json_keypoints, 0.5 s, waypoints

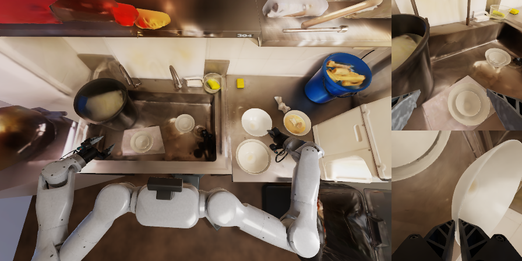R 365 -491 317, 63 28 -72, 47 61 64, 2. L 254 393 332, 74 -33 -58, -41 -91 0, 83. Camera 89 -96 1140, 30 2 -95, 6 -100 0
{"right": {"points": [289.1, -523.7, 404.2, 360.0, -497.4, 310.3, 370.4, -483.8, 324.6]}, "left": {"points": [165.1, 433.1, 401.6, 232.7, 346.3, 331.5, 275.1, 439.7, 331.7]}}

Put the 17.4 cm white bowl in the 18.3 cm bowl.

{"right": {"points": [271.1, -522.5, 426.2, 342.8, -495.5, 333.3, 352.0, -483.2, 346.2]}}
